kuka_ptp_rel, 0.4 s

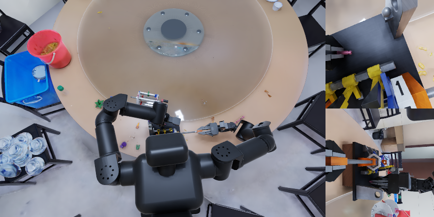R joints -58 -70 129 -78 -53 -67 42, 219 -253 112, -1 97 -25, 100 1 0, 14. L joints -87 14 -114 -111 50 68 -21, 313 3 72, 0 -1 -100, -94 34 0, 6. Camera 10 4 1258, 33 -1 -94, -9 -100 -2

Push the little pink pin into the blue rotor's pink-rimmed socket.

R: GRIP(0.0)
L: PTP_REL {A1 -2.06, A2 0.95, A3 1.89, A4 -2.49, A5 1.94, A6 1.59, A7 -0.34}
L: GRIP(0.0)
